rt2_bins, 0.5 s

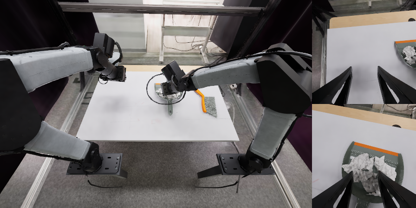R 380 -6 58, 61 18 -77, 29 -96 1, 55. L 376 250 144, 56 -5 -83, -9 -100 0, 57. Camera -83 65 553, 58 -1 -81, 0 -100 1

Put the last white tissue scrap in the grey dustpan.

0 122 118 179 127 129 128 96 128 128 128 128 128 128 104
